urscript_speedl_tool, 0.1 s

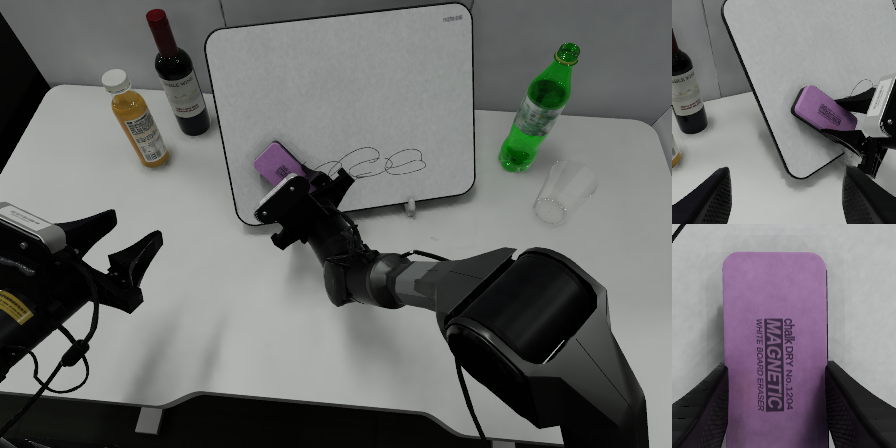R -62 588 424, -40 32 86, 72 -47 51, 46. L -230 455 263, 41 33 85, 90 -1 -44, 57. Camera 685, 0 86 52, 100 0 0

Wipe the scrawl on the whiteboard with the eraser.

speedl(in_tool([0.014, 0.019, -0.096, 0.00, 0.00, 0.00]), a=5) # right
rq_move(251) # right
speedl(in_tool([0.000, 0.000, 0.000, 0.00, 0.00, 0.00]), a=5) # left
rq_move(110) # left
